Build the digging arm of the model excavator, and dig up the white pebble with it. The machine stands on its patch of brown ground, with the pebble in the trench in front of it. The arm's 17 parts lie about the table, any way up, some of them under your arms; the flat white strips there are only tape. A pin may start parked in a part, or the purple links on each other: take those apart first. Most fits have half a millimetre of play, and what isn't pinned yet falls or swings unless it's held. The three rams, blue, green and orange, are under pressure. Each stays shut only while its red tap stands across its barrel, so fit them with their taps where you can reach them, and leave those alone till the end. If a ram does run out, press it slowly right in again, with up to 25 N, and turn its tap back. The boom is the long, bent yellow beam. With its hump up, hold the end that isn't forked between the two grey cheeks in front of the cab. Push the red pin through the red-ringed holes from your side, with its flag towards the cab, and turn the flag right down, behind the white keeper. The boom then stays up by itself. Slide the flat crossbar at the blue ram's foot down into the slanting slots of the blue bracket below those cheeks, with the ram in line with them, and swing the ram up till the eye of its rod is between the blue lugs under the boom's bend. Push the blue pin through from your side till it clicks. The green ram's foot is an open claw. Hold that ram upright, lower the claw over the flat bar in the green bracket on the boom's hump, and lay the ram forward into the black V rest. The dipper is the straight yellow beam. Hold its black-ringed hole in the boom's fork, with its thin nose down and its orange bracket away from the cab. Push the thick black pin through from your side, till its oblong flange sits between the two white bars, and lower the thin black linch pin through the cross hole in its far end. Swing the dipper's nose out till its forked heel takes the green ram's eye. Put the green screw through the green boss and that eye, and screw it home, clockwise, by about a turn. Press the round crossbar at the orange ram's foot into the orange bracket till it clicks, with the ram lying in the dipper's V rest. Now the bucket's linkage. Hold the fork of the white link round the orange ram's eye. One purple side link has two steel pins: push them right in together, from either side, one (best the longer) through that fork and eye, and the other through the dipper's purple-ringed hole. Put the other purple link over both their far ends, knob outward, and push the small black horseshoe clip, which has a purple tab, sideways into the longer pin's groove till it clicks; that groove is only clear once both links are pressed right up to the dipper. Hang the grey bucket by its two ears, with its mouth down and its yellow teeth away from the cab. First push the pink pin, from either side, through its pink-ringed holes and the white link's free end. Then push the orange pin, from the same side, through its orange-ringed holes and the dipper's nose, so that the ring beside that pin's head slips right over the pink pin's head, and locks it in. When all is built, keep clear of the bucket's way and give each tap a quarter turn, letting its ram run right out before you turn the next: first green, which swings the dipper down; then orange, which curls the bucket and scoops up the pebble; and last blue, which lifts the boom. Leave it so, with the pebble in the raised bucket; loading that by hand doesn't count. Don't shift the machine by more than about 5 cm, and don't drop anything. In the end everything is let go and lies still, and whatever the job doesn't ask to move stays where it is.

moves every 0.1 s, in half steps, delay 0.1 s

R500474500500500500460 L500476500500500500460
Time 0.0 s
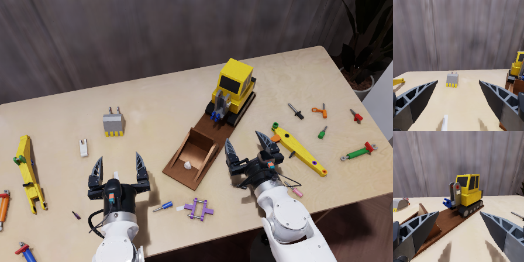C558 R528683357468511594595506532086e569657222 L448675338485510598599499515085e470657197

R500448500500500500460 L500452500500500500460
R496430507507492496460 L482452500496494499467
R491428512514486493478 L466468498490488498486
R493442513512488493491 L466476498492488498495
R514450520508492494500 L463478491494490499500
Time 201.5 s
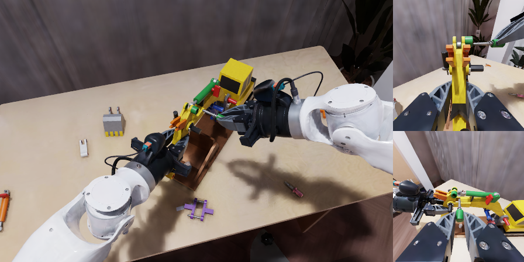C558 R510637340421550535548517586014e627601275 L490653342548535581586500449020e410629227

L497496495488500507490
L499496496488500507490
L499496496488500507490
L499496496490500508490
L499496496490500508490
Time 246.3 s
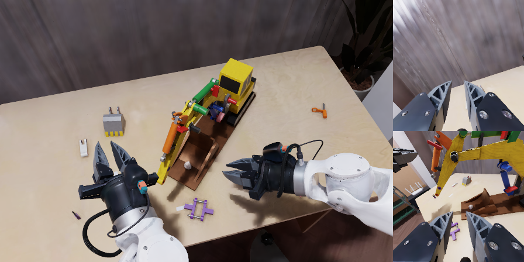C558 R515668323416545530546530584027e630614258 L450633322457509590583543536023e444653199

R514546466515484473500 L441532515490502471500
R512548466513482472500 L443536517492500471500
R508548465512482474500 L442538519492500473500
R500550467509480478500 L443540517493498476500
R492552465507480479500 L439538516494496480500
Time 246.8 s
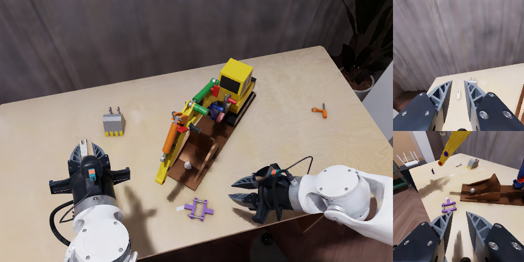C558 R519681314426563523536508593027e630614259 L437642326465528590593521530023e444653197

R482552471506482483500 L439538514494498480500
R474550471503482488500 L437534514494498482500
R471542485501488494500 L432530511495496485500e473492508
R472536496501494496500 L435524507497496487500e468488505
R482520498 L456514502497498493500
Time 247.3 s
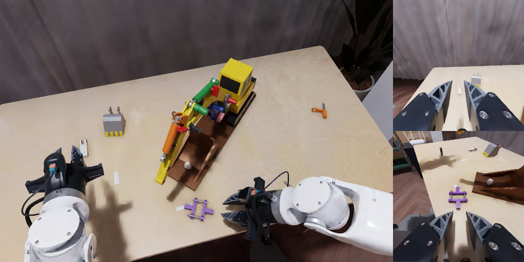C558 R514694308431571516523500597027e625623261 L423652330470538588595506530023e442652199

R492506498 L463508501497498495500
L461508501497500495500
L459506501499498496500
L467506500
L475504500501500496500e474486496
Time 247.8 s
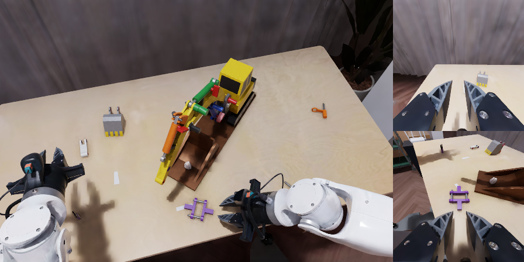C558 R513696308431571515522501597027e623626261 L413654330471541586595502531023e438651199

L478502499e472484496
L476502496
L482504498499498498500
L482502500
L482500500e480488499
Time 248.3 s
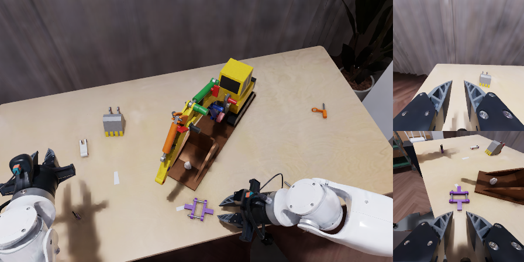C558 R513696308431571515522500598027e623626261 L408655330471542586595500531023e434648198

L486500499e478486497
L490502498
L494502499
L496502499
hold
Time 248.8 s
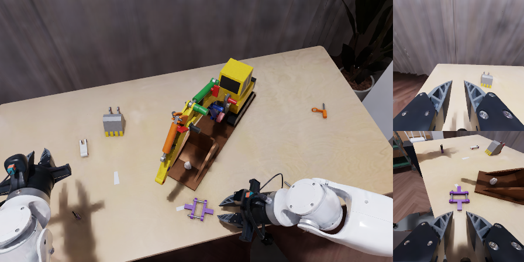C558 R513696308431571515522500598027e623626261 L407655330471542586595500532023e431646197

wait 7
L511506496497508503500
L522512493494516507500
L532516487496524509500
L541518485498530510500
L544524480498532508500
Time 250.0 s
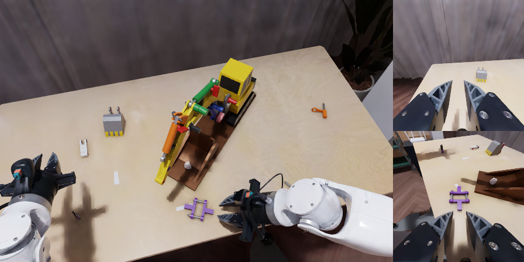C558 R513696308431571515522500598027e623626261 L412658328482542589598505518023e427642193

L546526480499536506500
L542528477499536506500
L538528478501536504500
L538528478501536502500
L536526478500536500500
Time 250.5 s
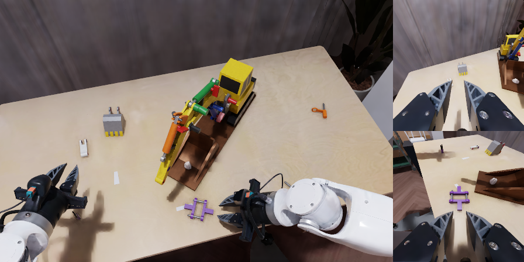C558 R513696308431571515522500598027e623626261 L425663323511541591598509484023e420631186

L538524480500536500500
L533524481502536500500
L538528480502536499500
L537526482502536500500
L539524483500538500500
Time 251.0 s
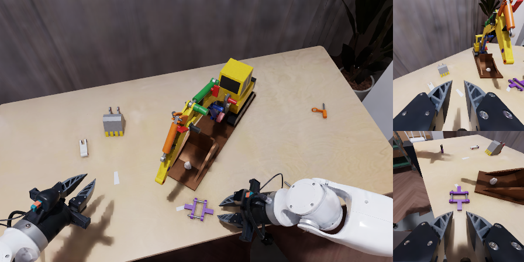C558 R513696308431571515522500598027e623626261 L435669318542538583587509452023e414625188

L537524484500538500500
L535524484501536502500
L537524484500536502500
L538522486500536502500
L538522488499536504500
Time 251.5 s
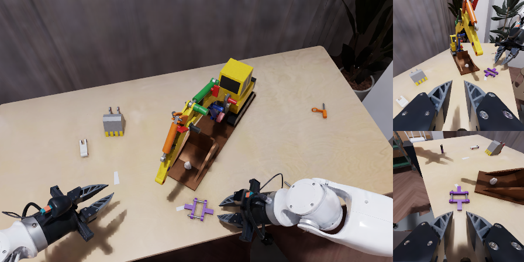C558 R513696308431571515522500598027e623626261 L446674313568538563565509425023e410626198

L540522489497538503500
L541522491497538503500
L542520496497536505500
L545520494495536505500
L545520494492536506500
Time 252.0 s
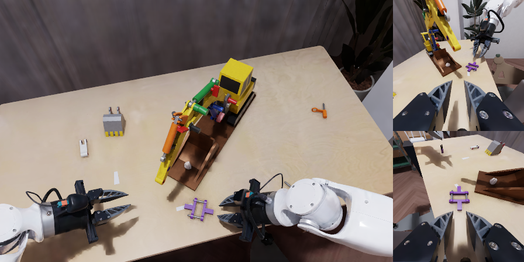C558 R513696308431571515522500598027e623626261 L456681309583543535535508407023e411631211

L540520495492532506500
L527512500495518503500
L522510501495514503500
L524514495493518504500e495490540
L525510500495516503500e493484539
